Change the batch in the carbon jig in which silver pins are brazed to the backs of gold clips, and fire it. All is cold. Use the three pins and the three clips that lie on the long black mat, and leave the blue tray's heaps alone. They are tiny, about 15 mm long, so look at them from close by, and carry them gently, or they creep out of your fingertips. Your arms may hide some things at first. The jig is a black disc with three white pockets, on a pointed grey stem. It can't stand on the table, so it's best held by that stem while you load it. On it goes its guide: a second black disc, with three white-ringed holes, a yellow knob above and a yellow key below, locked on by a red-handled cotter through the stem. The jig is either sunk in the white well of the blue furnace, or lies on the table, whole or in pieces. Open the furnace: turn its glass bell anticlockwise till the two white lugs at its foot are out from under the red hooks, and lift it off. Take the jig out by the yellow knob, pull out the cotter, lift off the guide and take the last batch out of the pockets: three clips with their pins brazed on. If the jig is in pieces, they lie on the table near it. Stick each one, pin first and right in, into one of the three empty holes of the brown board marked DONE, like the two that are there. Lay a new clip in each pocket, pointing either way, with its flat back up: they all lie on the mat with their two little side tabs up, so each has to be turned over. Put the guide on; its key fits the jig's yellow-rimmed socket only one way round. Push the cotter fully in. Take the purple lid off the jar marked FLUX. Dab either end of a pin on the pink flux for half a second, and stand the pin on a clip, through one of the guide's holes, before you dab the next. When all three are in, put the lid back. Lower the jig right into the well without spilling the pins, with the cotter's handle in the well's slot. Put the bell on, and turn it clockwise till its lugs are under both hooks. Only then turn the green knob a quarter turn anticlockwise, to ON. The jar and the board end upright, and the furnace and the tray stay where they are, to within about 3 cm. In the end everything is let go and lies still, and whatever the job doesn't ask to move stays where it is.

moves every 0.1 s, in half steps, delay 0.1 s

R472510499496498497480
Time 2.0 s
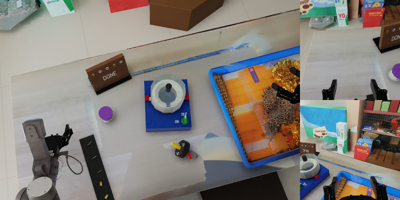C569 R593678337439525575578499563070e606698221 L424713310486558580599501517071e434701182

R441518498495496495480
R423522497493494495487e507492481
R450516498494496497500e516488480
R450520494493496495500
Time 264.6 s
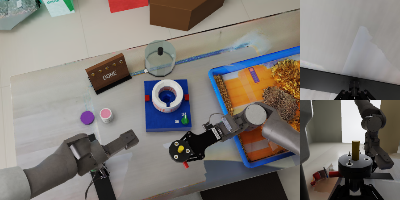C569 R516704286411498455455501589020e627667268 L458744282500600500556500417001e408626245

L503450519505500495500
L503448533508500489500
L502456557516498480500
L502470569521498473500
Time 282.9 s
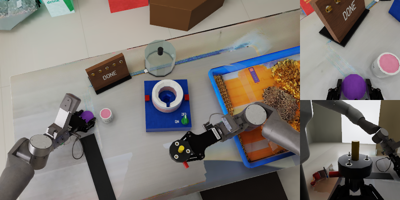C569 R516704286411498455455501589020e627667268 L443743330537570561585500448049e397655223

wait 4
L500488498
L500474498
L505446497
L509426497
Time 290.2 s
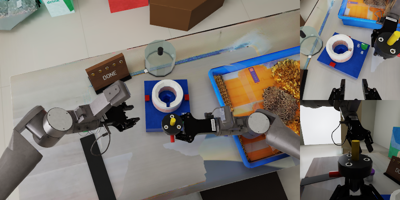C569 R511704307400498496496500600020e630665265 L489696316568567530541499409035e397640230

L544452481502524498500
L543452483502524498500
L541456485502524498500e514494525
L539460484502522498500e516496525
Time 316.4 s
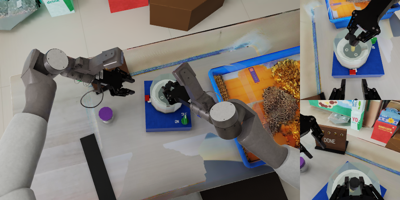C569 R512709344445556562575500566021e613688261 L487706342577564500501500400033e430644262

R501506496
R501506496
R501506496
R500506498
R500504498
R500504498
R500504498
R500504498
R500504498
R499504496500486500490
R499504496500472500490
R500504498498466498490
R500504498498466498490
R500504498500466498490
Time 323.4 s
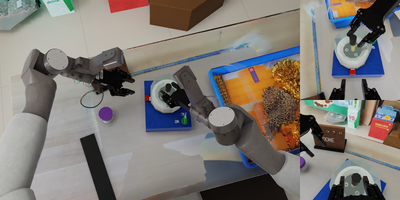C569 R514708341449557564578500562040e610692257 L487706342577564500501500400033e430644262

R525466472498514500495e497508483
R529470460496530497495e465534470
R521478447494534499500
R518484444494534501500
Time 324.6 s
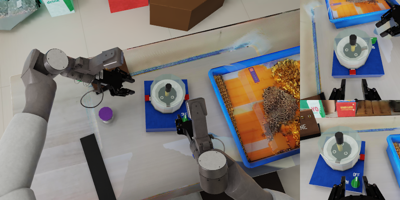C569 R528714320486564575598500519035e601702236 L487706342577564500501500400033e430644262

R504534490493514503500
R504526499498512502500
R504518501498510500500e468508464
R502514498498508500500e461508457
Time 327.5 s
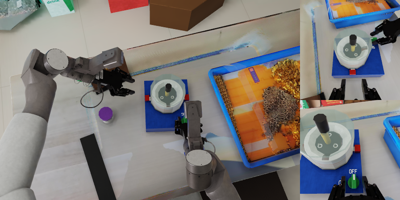C569 R529729322497568573600500504035e584706219 L487706342577564500501500400033e430644262

R499506506
R499502504502500500465
R500500502502500500465
R500500500500500500478
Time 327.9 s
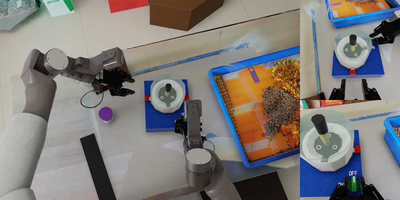C569 R529729323497567574600500503015e584706220 L487706342577564500501500400033e430644262

R500500500500500500494
R500500500500500500493
R500500500500500500493
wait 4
R498502500500484500493
R498502500500468500493
R498500500500462500493
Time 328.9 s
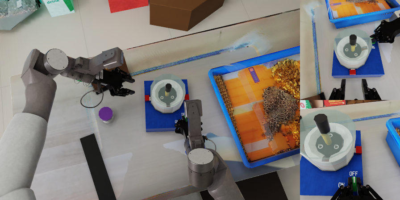C569 R529729323492567574599500510008e588705221 L487706342577564500501500400033e430644262

R498500498500462500493
R498502498500462500493
R500502500500464500493
R500500500500464500493
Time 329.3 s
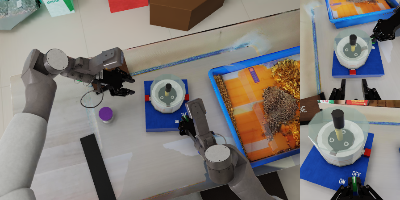C569 R528729323473567569593500536008e605699227 L487706342577564500501500400033e430644262

R500502498500462498493
R500502498500462498493
R502502498500462498493
R502502498500464500493
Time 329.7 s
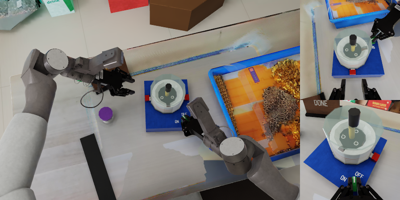C569 R528729323457567561582500557008e619691235 L487706342577564500501500400033e430644262

R502502498500464498493
R502502498500462498493
R502502498500462498493
R502502498500464498493
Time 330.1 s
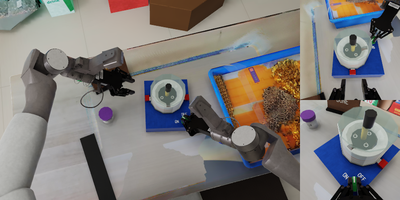C569 R527729322441567545561501579008e630678245 L487706342577564500501500400033e430644262

R502502498500464498493
R502502498500464498493
R502502498500464498493
R502502498500462498493
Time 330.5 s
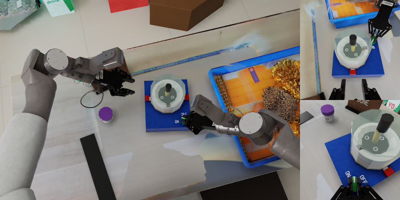C569 R527729322431567529539500592008e633670252 L487706342577564500501500400033e430644262

R502502500500462498493
R502502500500464498493
R502502500500464498493
R502502500498464500493
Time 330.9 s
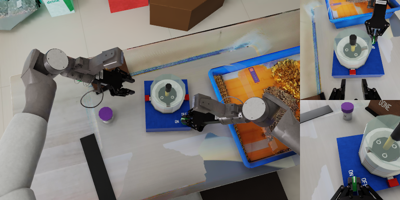C569 R527729321426567509512500599008e631669258 L487706342577564500501500400033e430644262

R502502500498464500493
R502500502500480498493
hold
hold
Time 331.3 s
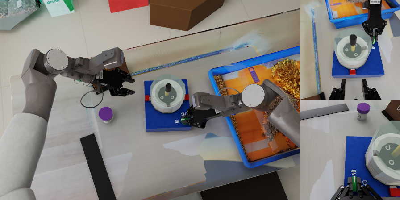C569 R527729321426567495493500600009e627671263 L487706342577564500501500400033e430644262

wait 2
R502502500500500500520
R502502500500500500520
R502502500500500500516
hold
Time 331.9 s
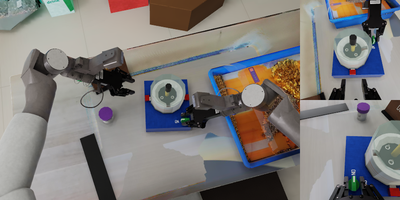C569 R527729321426567495493500600025e627671263 L487706342577564500501500400033e430644262

hold
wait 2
R512474498
R525448496
R533434497
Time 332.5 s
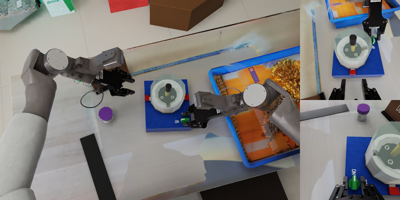C569 R528726321426567495493501600027e629668263 L487706342577564500501500400033e430644262

R533436495
R533436495
R533436495
R521462497
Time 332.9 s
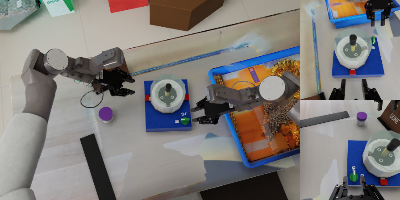C569 R534714320426566495493500600027e634660262 L487706342577564500501500400033e430644262

R508490499
R501502496
hold
hold
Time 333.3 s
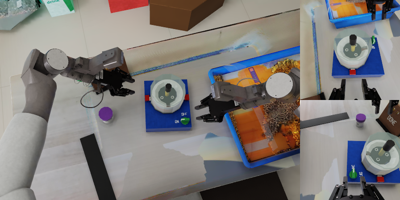C569 R536710320426567495493500600027e636656261 L487706342577564500501500400033e430644262

hold
hold
hold
hold
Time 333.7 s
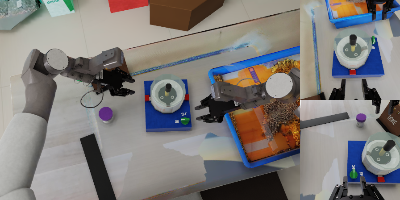C569 R536710320426567495493500600027e636656261 L487706342577564500501500400033e430644262

hold
hold
hold
hold
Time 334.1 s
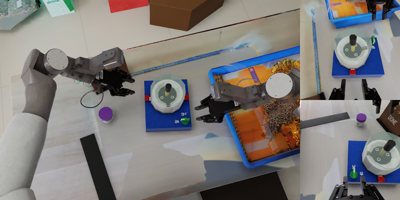C569 R536710320426567495493500600027e636656261 L487706342577564500501500400033e430644262

hold
hold
hold
hold
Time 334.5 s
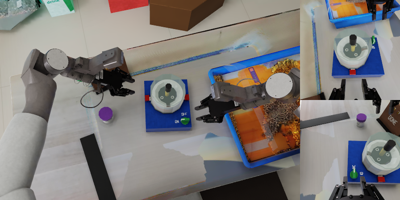C569 R536710320426567495493500600027e636656261 L487706342577564500501500400033e430644262

done
